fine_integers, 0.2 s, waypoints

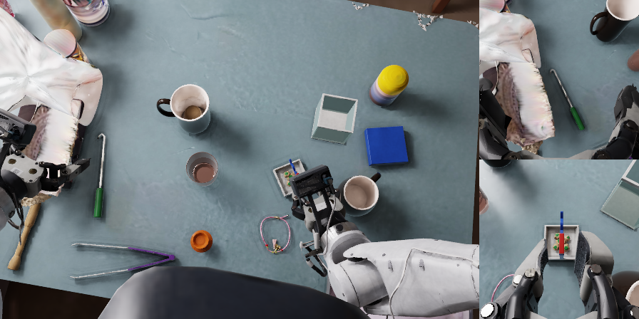R 388 -101 102, 71 45 -54, 54 -84 0, 30. L 354 353 221, 78 -21 -59, -26 -97 1, 120. Camera 189 -6 1039, 23 4 -97, 17 -99 0
38770,-10052,10169,-24459,-7119,-13334,3023,35385,35322,22105,26725,-3434,13600,12020

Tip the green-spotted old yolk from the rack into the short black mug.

39507,-9595,8315,-24440,-7155,-13174,3018,35385,35322,22104,26725,-3434,13600,12020
